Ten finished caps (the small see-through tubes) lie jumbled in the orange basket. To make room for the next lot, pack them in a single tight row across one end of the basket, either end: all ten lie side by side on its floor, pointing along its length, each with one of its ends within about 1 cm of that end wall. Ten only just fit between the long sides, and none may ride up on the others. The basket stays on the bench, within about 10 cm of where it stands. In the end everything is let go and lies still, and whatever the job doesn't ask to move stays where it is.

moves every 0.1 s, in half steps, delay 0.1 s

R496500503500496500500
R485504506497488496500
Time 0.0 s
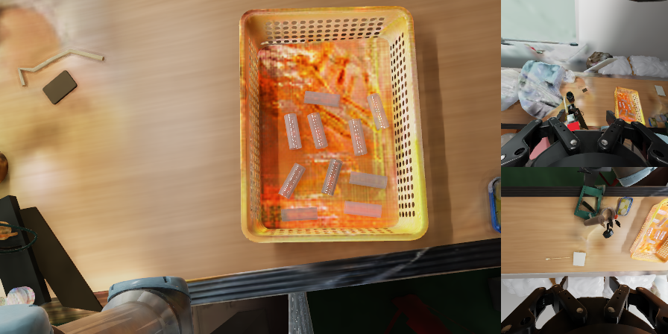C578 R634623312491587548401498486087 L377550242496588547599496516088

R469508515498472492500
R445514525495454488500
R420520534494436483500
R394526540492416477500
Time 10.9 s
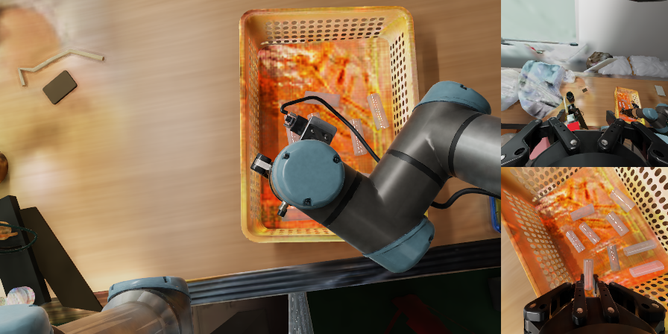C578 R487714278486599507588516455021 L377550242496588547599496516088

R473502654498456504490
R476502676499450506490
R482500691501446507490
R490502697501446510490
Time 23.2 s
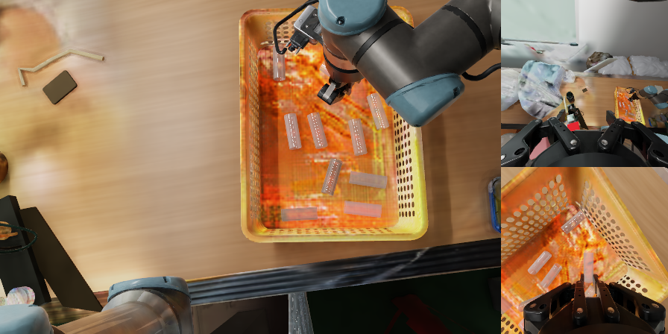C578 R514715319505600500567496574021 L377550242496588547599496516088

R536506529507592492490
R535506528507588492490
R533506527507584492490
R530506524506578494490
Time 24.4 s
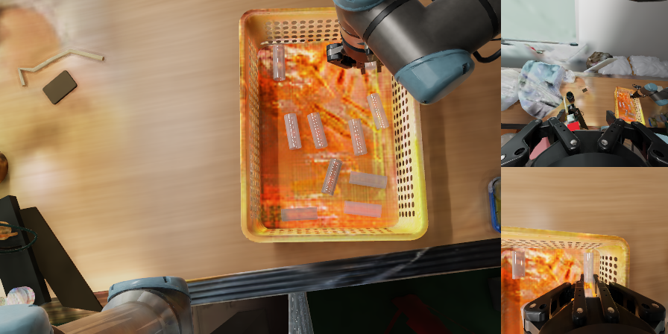C578 R523715327512599500599488504022 L377550242496588547599496516088

R502504501
R500504500
hold
hold
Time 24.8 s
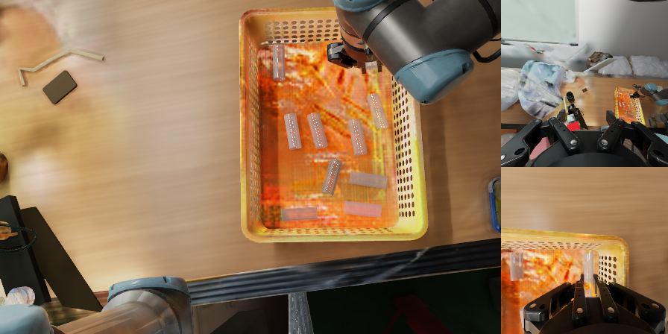C578 R523715327512599501599488503022 L377550242496588547599496516088

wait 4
R502508501
R504518500
R504528500
R507534499
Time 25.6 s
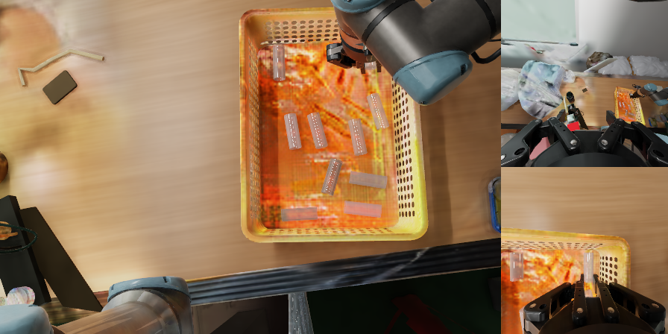C578 R523716327512599501599488503022 L377550242496588547599496516088

R507536499
R507530499
R505526498
R505522498
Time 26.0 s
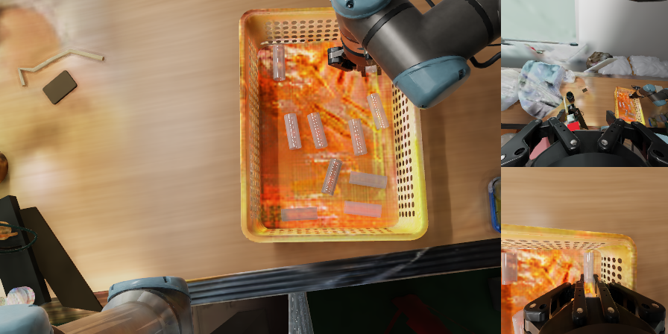C578 R524720327512599501599488503022 L377550242496588547599496516088

R504516500500502500514
R504512500500502500513
R504508500498502499513
R503506499498502499513
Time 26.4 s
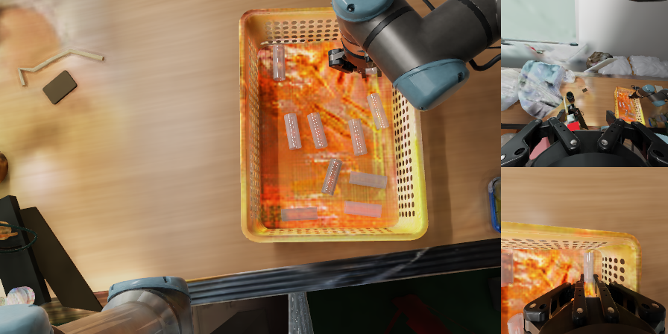C578 R524722327512599501599488503022 L377550242496588547599496516088

R502498496498500499513
R500490496
R499478497
R496466498
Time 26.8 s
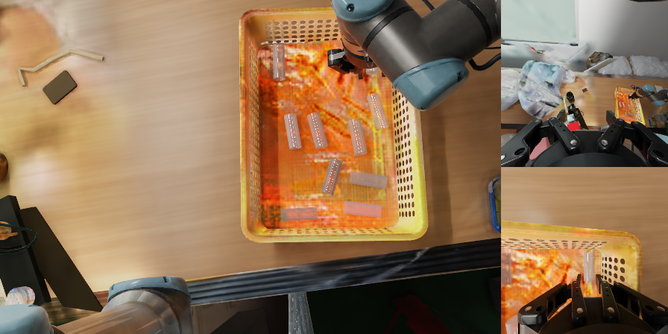C578 R524722327513599500599487503035 L377550242496588547599496516088

R496456500
R494454499
R496464500
R496474498
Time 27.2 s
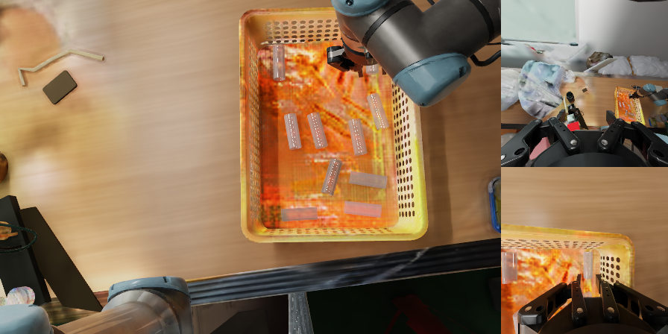C578 R524718326513599500599487503035 L377550242496588547599496516088

R498484499
R498490499
R498494499
R498494499
